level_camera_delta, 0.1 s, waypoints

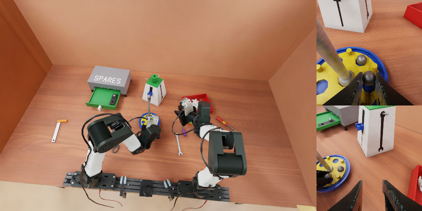R 128 799 499, -57 46 68, 77 1 64, 27. L 0 886 465, 24 46 85, 96 1 -27, 17. Camera 920, 2 83 55, 100 -2 0

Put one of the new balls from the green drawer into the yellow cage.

R500500500500500500499 L500500496499501500511
